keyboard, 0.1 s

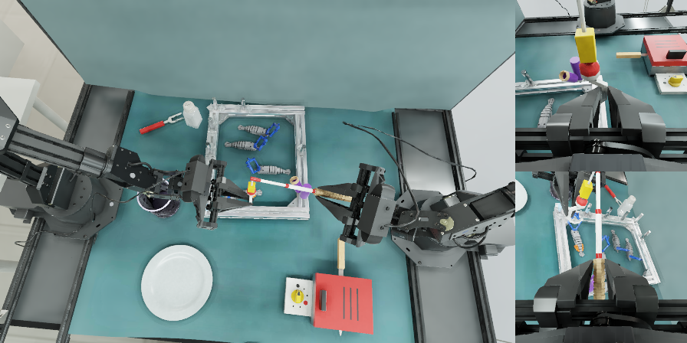R 136 563 172, -79 46 41, 22 -41 89, 15. L -22 633 175, 95 31 -10, -11 2 -99, 6. Camera 802, 1 93 36, 100 -1 0

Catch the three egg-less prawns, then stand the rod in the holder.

R> a1 f2 s1 x15 L> f1 x6
